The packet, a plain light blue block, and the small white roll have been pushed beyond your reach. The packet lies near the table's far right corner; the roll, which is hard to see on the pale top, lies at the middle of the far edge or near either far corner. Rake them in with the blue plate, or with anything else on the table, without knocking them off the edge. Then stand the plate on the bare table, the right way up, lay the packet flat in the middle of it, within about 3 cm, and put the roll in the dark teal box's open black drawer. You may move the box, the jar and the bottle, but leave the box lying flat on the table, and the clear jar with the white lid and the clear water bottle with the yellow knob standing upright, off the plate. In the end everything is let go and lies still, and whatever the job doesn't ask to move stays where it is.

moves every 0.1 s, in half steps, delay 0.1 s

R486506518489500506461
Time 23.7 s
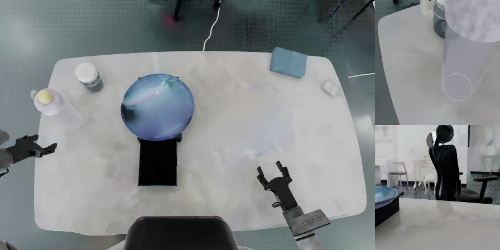C573 R582691275473526593596499528064e570640172 L399693294523583551592498460065e410646215

R473512536477498511461
R464516547471496512473
R465518553467498513492
R476508534480496505500
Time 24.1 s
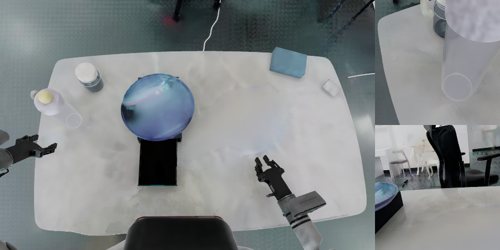C573 R576693283469539587595515527026e575638173 L399693294523583551592498460065e410646215

R478508533482496504500
R466516545470498514500
R472504534484494504500e584478535
R478502533484494500500e590468552
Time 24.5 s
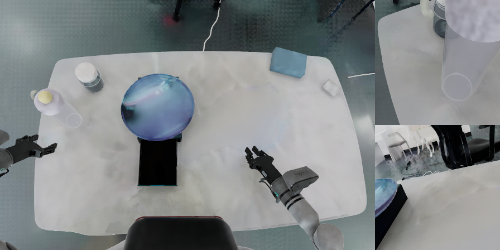C573 R569696291464550579593528524026e589636178 L399693294523583551592498460065e410646215

R463508541469498512500
R451494555471492510500
R449492552471490510500
R468494529484492502500
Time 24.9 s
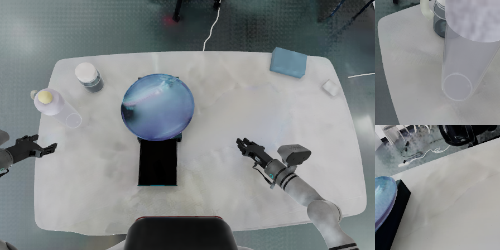C573 R561697299457561567588544516026e605631193 L399693294523583551592498460065e410646215

R465490525482494504500
R449490527471496512500
R462484530485496508500
R463484523483496508500
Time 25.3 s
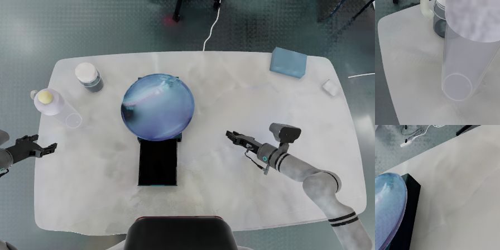C573 R552695304451567555585552512026e609632210 L399693294523583551592498460065e410646215

R449484523472498514500
R455476526483496510500
R457478522481496509500
R448480521471498512500
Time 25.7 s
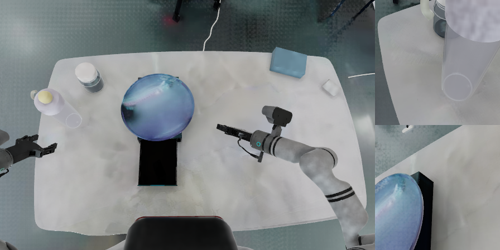C573 R543692308445571543580560504026e608631224 L399693294523583551592498460065e410646215

R453476523481498511500
R456480518483498510500
R456482516479498511500
R452478519481498511500
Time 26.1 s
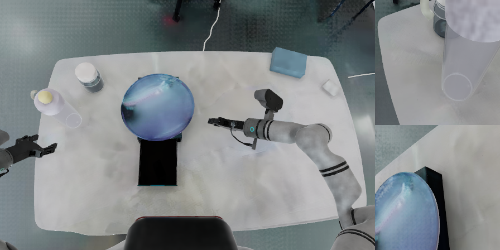C573 R535689312439573531575565494026e605629237 L399693294523583551592498460065e410646215

R465484513487498508500
R473488508489498508500
R477492507491500505500
R477492507493500505500
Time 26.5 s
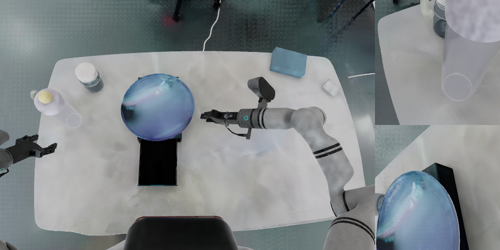C573 R528686315435572524572569488026e601627246 L399693294523583551592498460065e410646215

R480492505493498505500
R484494504494498503500
R485492506494500503500
R484494504495500505500
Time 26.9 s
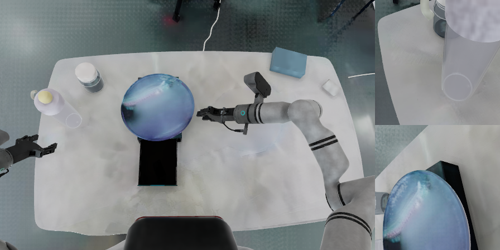C573 R525685316433572520570570484026e598626250 L399693294523583551592498460065e410646215

R484494504495500505500
R488496502
R494496501
hold
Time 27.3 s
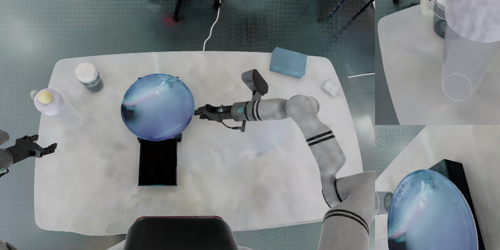C573 R523684316432571518569571483026e597626252 L399693294523583551592498460065e410646215

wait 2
R487516506
R479530509
R480526505
R482520504
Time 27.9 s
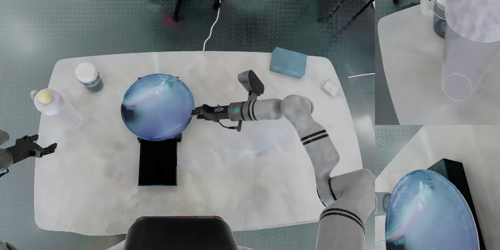C573 R520688317431571518568571482026e594627253 L399693294523583551592498460065e410646215

R483520506
R484520504
R490512501
R492510501
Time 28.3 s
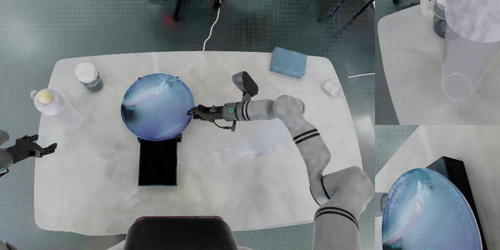C573 R518691318431570518568571482026e591629254 L399693294523583551592498460065e410646215

R490510501
R490512501
R490512503
R490512503
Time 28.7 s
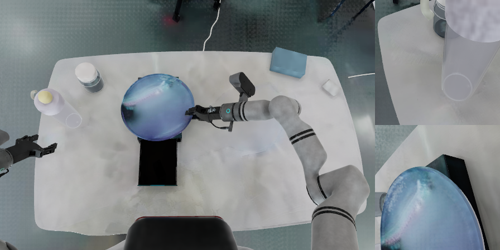C573 R516693319431570518568571482026e590629255 L399693294523583551592498460065e410646215

R490510501
R494506501
R498504500
R500502500500498500474
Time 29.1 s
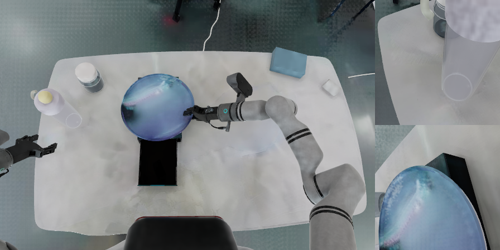C573 R515694319431570518568571482026e589630255 L399693294523583551592498460065e410646215

R500502500500498498474
R498500500500500500486
R498500498500498500494
R500502500500500500494
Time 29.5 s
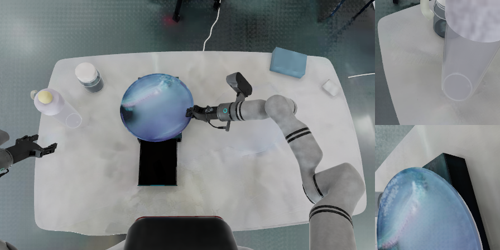C573 R515694319431571518568571482007e588630256 L399693294523583551592498460065e410646215

R500500500500500500494
hold
hold
hold
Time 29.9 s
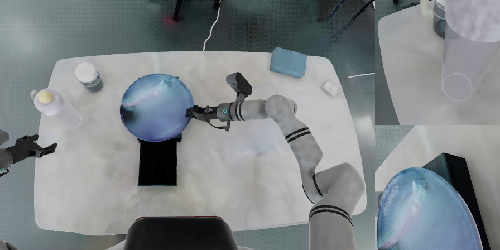C573 R514694319431571518568571483007e589629256 L399693294523583551592498460065e410646215

hold
R506470499500498498494
R510438499499498496494
R543424502500490484494
R571426504498482472494
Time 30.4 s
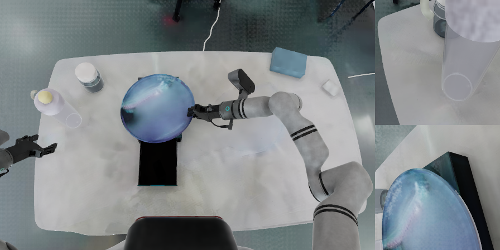C573 R517688318434573514571568483007e591625257 L399693294523583551592498460065e410646215

R586428506498482468494
R584430507498482468494
R587436504498480468494
R588436506500480470494
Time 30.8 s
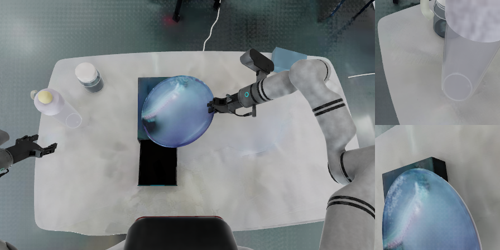C573 R535676317451587504587549493007e592609265 L399693294523583551592498460065e410646215

R576444508500484474494
R566452507503488475494
R557460506503488479494
R562464508503486479494
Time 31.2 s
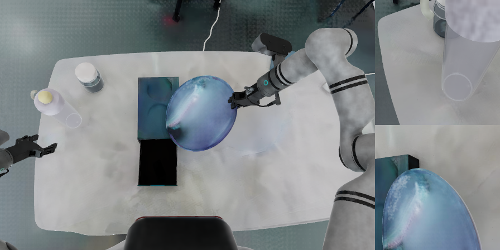C573 R550667317469595498595531504007e590597269 L399693294523583551592498460065e410646215

R566466509503488477494
R560466508503490479494
R560468510505488479494
R566468511505486477494
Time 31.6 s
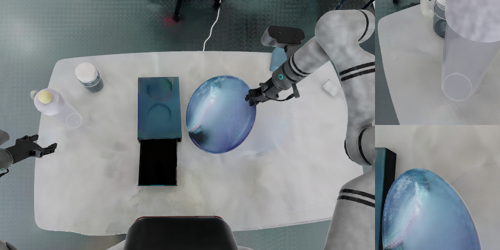C573 R565660318486599498598514515007e587589270 L399693294523583551592498460065e410646215

R564470511505490477494
R562470512505490479494
R566470513507486479494
R564472513507490479494
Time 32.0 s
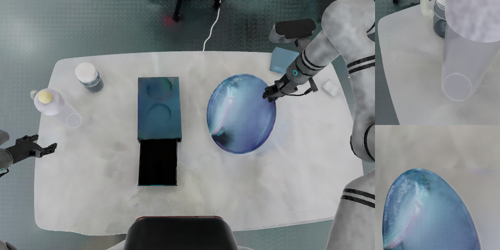C573 R576656320500600500597500524007e587585270 L399693294523583551592498460065e410646215

R565472517507488479494
R566472521507486479494
R566472521509490479494
R566472521511490478494
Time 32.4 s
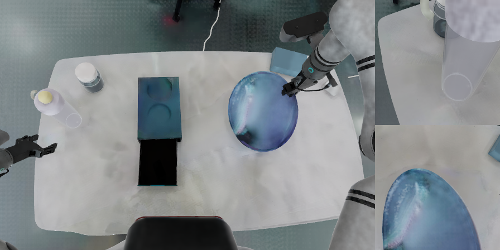C573 R590651323515599505593484533007e588582269 L399693294523583551592498460065e410646215

R568474523511488478494
R572476522509488479494
R570474525509488481494
R570474527511488480494
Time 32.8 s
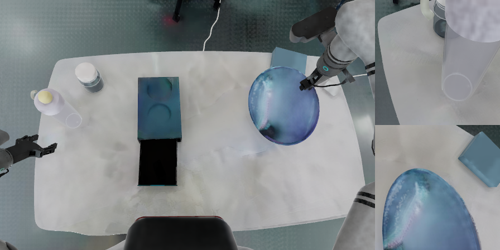C573 R602647327528595513586469541007e591580267 L399693294523583551592498460065e410646215

R568474525513490480494
R570476525513490478494
R572476526513488478494
R570476525511488480494
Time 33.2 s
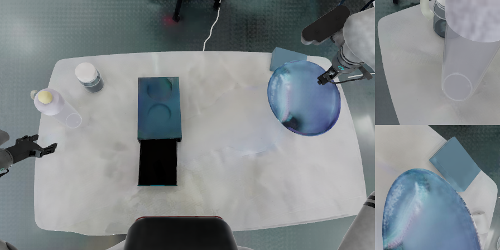C573 R615643333539589524576454545007e596579264 L399693294523583551592498460065e410646215

R568478527513488480494
R571478531515488480494
R568480527514488482494
R570480527516488482494
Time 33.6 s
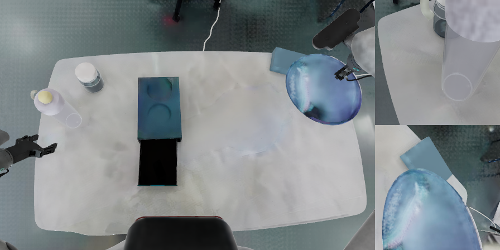C573 R629639339548580536563439548007e603580258 L399693294523583551592498460065e410646215

R571484529517488479494
R566484525516490482494
R566490525516488482494
R569494533519486479494
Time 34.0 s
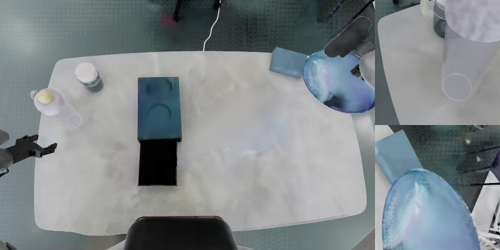C573 R640638344553570548552429547007e608581253 L399693294523583551592498460065e410646215

R562498526516488482494
R558506524516488484494
R554510529518488485494
R552516523514488486494e516542482
